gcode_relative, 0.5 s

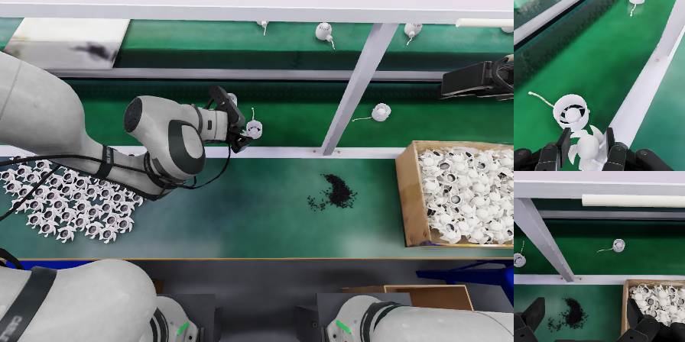R 353 -305 415, 52 -1 -86, -2 -100 -1, 89. L 504 48 64, 36 -58 -73, -85 -52 -1, 43. Camera 76 27 720, 43 -2 -90, -1 -100 2

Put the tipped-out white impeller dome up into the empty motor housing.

T1 G91 G1 X0.0 Y0.0 Z0.0 A0.0 B0.0 C0.0 S89.2
T2 G91 G1 X17.2 Y-2.3 Z-0.2 A0.1 B-0.3 C2.6 S2.8
